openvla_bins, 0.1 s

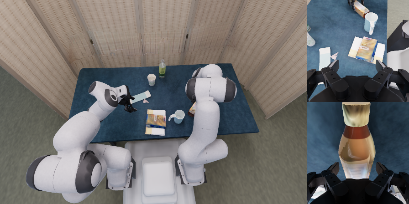R 364 25 1288, -28 78 55, 80 51 -31, 85. L -128 15 1059, 58 29 77, 23 84 -49, 85. Camera 1174, -2 -50 -87

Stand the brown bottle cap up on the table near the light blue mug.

128 128 128 129 128 127 135 128 128 128 128 128 128 255
